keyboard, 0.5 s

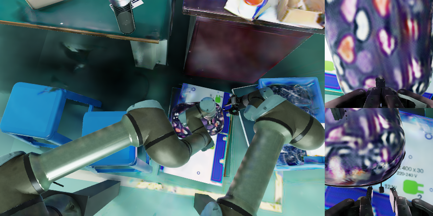R 430 1321 329, -41 91 -1, -2 1 100, 32. L 303 1268 257, 25 97 0, -1 0 100, 1. Camera 1530, 1 97 24, 100 -1 0

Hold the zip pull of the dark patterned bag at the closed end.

R> d12 r69 s12 q1 j9 z55 L> a73 r81 s16 x1
